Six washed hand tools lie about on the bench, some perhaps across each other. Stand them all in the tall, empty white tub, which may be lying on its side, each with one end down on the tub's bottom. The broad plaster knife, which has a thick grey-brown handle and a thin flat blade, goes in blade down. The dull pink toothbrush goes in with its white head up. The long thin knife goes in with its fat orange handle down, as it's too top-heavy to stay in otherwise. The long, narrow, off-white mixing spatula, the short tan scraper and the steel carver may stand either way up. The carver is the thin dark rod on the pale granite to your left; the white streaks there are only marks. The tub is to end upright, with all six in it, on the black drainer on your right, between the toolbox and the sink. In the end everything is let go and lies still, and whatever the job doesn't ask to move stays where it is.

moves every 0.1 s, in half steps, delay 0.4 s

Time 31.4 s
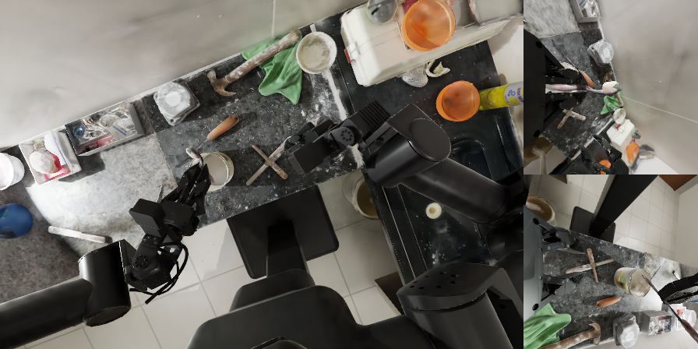C596 R516681241458587474448501585043e612614209 L460667235525566571597483482013e374581164

L498502499
hold
hold
hold
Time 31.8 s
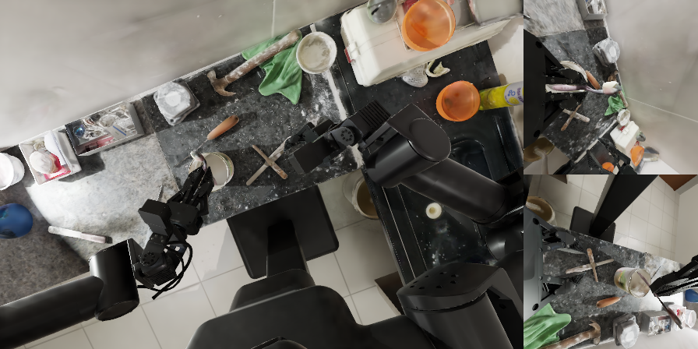C596 R516681241458587474448501585043e612614209 L460672234525567570597482483013e375586163

hold
L496524501e504512508
L494572498e515540529
L504610489e528566541
L514598479e527562533
L515550480e516534516
L511512491
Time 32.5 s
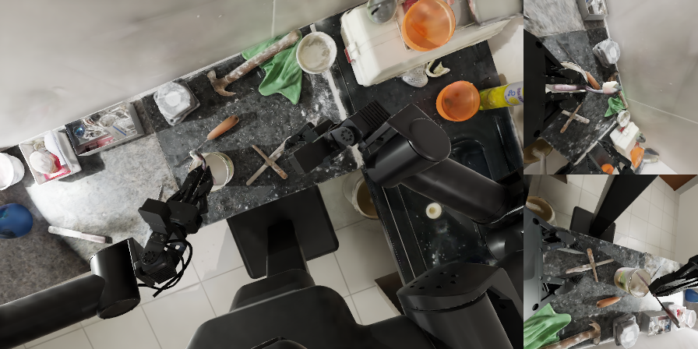C596 R516681241458587474448501585043e612614209 L459677235524566572597482483013e376589165

L504500499
hold
hold
L503508499
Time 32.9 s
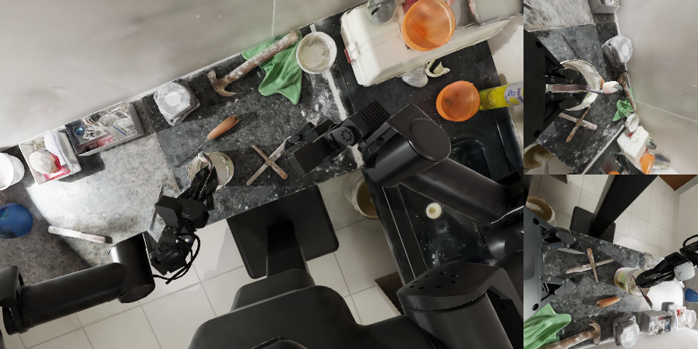C596 R516681241458587474448501585043e612614209 L460689232524567571597482483013e379596169

L503516497
L503512497500500500517
L503504499500500500517
L502498501500500500514
L499498502500500500506
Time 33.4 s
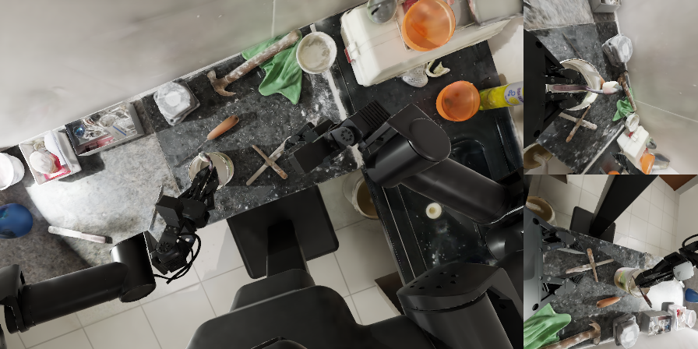C596 R516681241458587474448501585043e612614209 L460691232524567570597482483013e380597169

L493476483
L485454463
L478446452500498500515
L476444454500498500515
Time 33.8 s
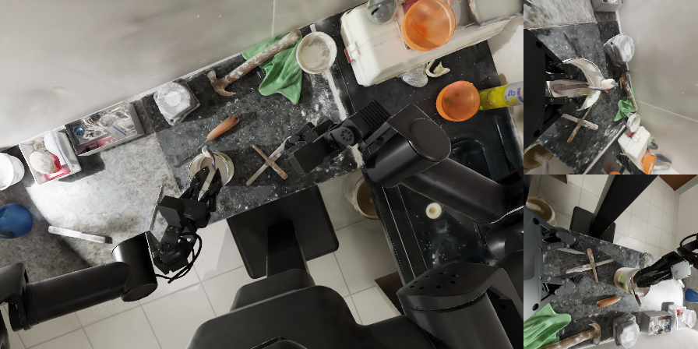C596 R516681241458587474448501585043e612614209 L461691231525567570597482483029e379597168

L481468474500498500511
L487488495
L497496503
hold
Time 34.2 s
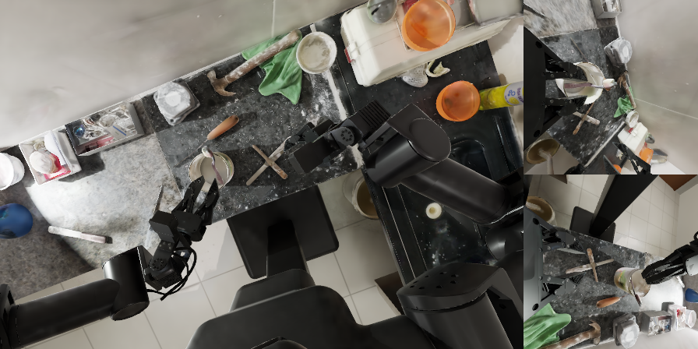C596 R516681241458587474448501585043e612614209 L459682222526567570597482482040e376592161

hold
Le499498502
L498500499502504501500e498494506
L499502497504510501500e496486511
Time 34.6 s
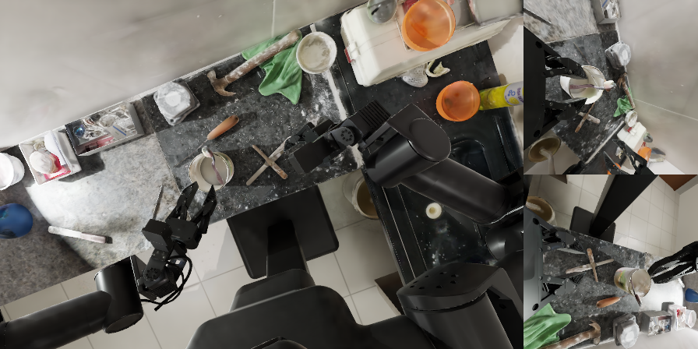C596 R516681241458587474448501585043e612614209 L457680222525566571597482483043e375589156

L495504496505516504500e496478518
L489504494504520506500e495468521
L479504493506522508500e494460523
L469502491505524510500e494452523
L457504485504526512500e495444521
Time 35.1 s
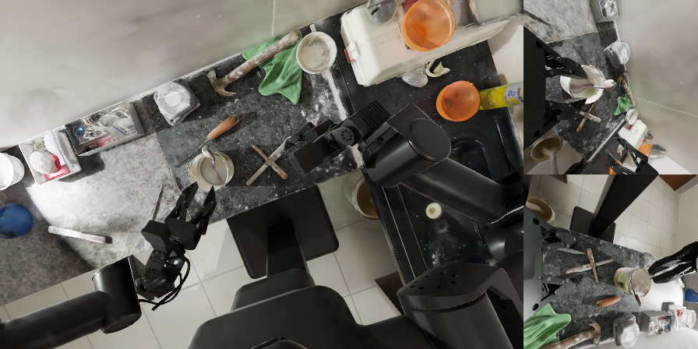C596 R516681241458587474448501585043e612614209 L457681221529565570596483477043e375586158

L444500485506524515500e496438518
L432500483503524516500e498436512
L425498478501522515500e500432506
L414494479500518517500e502432501
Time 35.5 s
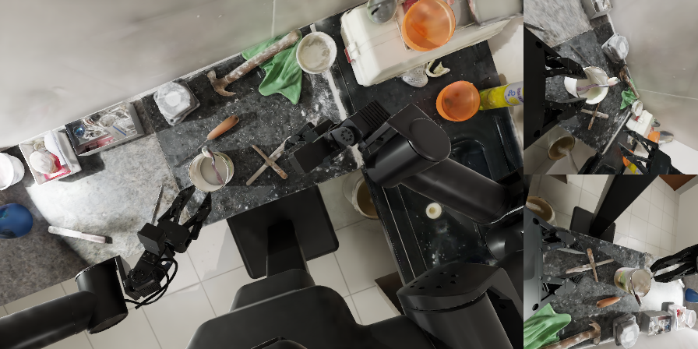C596 R516681241458587474448501585043e612614209 L453682217537566566591488460043e374578161

L414492474500516517500e504434495
L417488478500514517500e506438489
L424488476499512515500e506444487
L434486482498508512500e506454487
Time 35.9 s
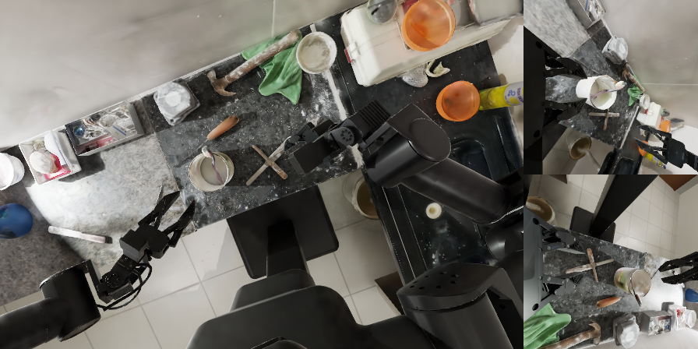C596 R516681241458587474448501585043e612614209 L440682211540569560585497447043e373566163

L446488484499504510500e506464489
L467490491500502506500e505478493
L484496497e501490496
L494498500
